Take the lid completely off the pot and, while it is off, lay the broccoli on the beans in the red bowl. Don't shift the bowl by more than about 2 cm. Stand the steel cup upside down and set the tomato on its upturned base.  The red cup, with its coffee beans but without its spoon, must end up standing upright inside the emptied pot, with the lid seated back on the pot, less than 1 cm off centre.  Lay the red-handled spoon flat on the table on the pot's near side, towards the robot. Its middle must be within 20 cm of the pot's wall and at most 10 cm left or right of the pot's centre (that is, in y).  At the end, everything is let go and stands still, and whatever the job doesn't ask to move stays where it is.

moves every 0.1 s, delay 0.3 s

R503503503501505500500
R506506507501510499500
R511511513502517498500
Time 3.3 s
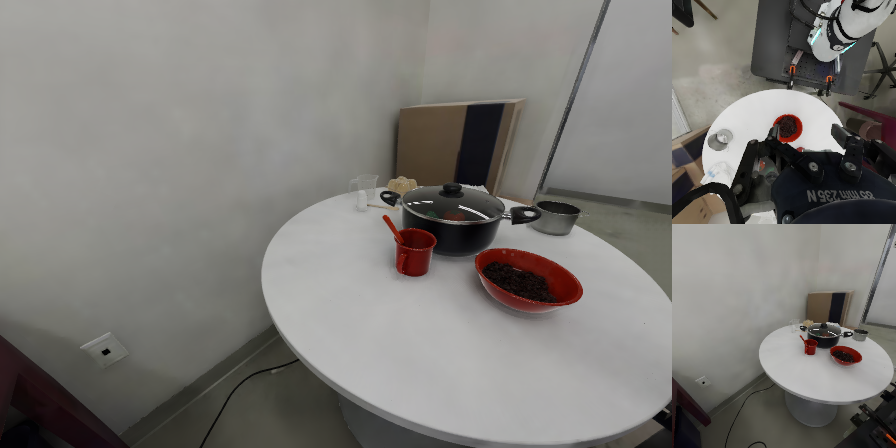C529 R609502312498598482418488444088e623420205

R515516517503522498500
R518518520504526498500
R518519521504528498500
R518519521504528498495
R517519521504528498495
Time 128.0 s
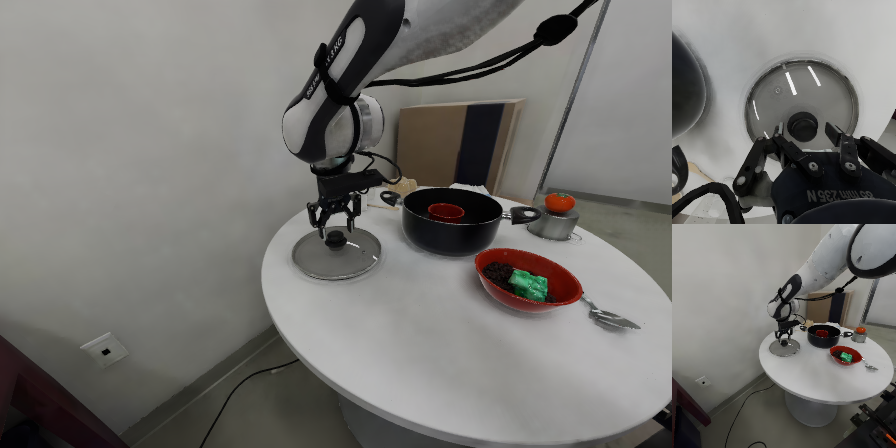C529 R498581382500600497409499460073e560470291

R494506509
R494506509
R495506508
R496505506501500501460
R497503505500500501460
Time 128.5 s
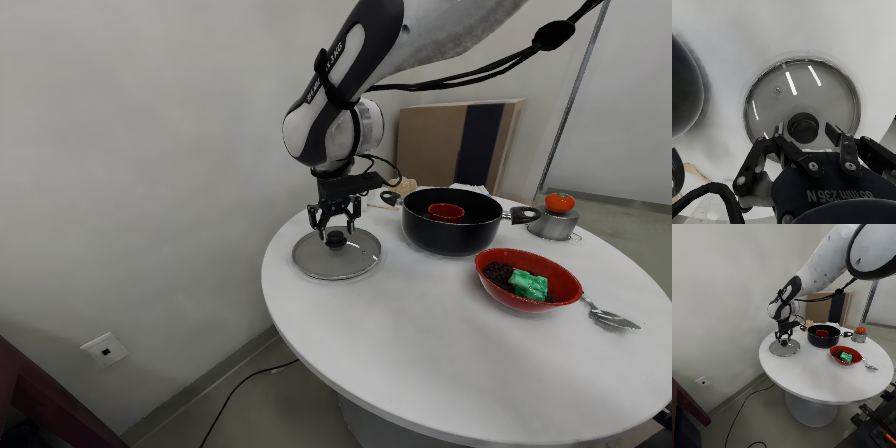C529 R498582382500600498409499459073e560471291

R498501503500500500460
R499499501500500500460
R500499499499500500460
R501499498499500500460
R501499498499500500460
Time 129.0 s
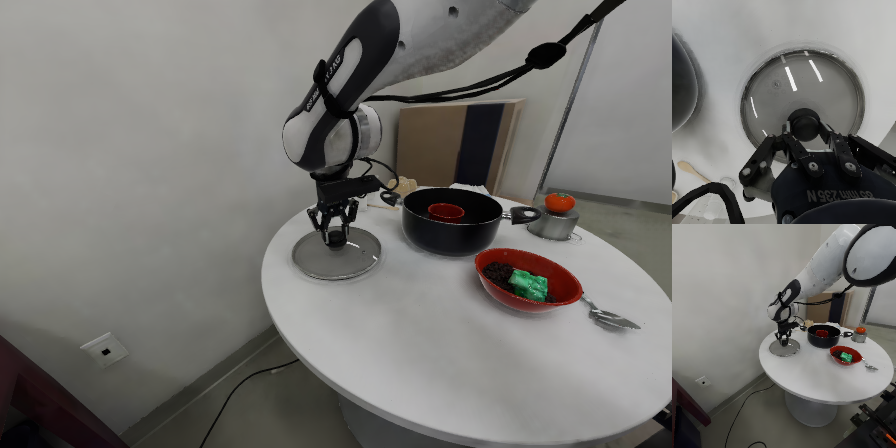C529 R496584384499600499409499459045e559474292

R501499498499500500460
R501499498
R501499498
R501499498
R501499498
R501499498
R501499498
R501499498
R500499498
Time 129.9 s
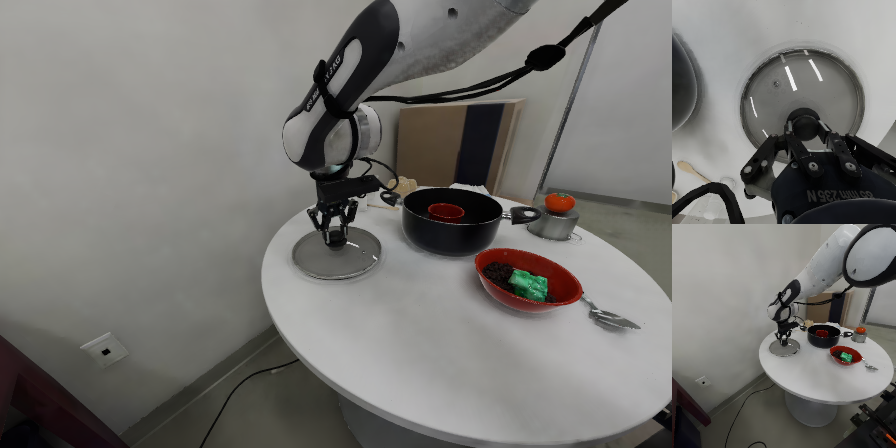C529 R497584384499600499409499460045e559474292

R500499498
R500499498
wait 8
R500486499
R500472500
R500451501
R500432503
R502420503
R503416503
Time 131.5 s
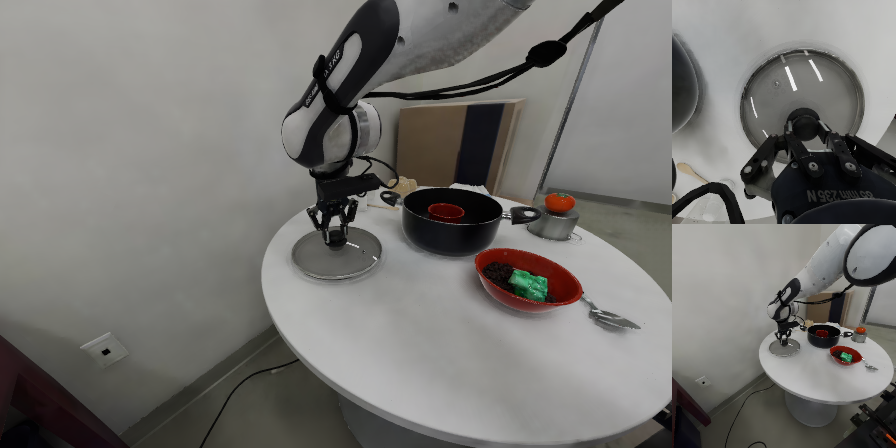C529 R496581383499600497409498459045e560471291

R517426505
R530437507
R543455509503500498490
R552467510503500498490
R555475510503500498490
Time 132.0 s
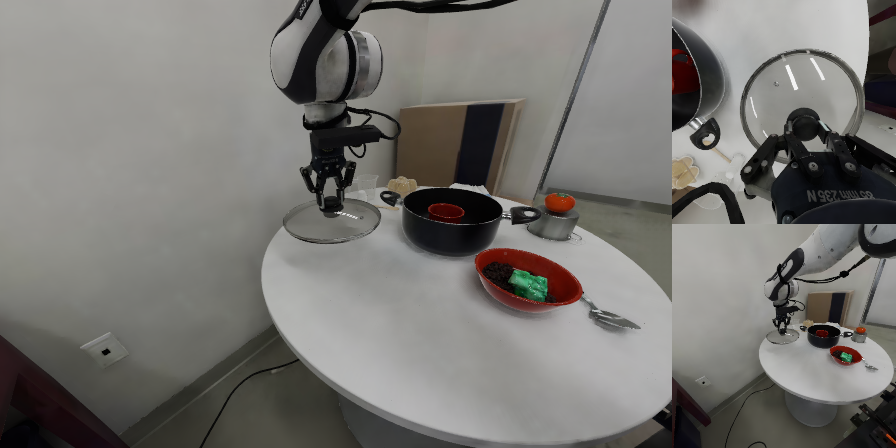C529 R497554383498600496409496459045e564460288

R556479509503500498490
R555481509503500499490
R553481510504500499490
R553484511505500499490
R552486512505500499490
